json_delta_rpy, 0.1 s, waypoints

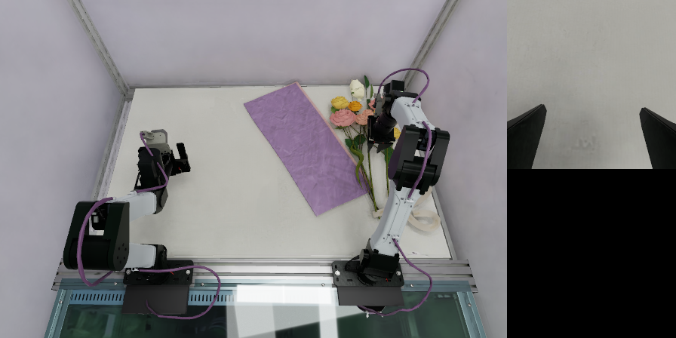R 420 -392 46, 17 -3 -98, 13 99 -1, 27. L 361 299 90, 93 2 -37, 5 -100 8, 87. Camera -172 7 950, 49 2 -87, 1 -100 -2

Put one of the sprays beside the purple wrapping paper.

{"right": {"position": {"x": -0.2, "y": 1.9, "z": 1.2}, "rotation": {"roll": 0.8, "pitch": -0.2, "yaw": -0.1}, "grip": 0.32}, "left": {"position": {"x": 0.1, "y": 0.0, "z": 0.1}}}
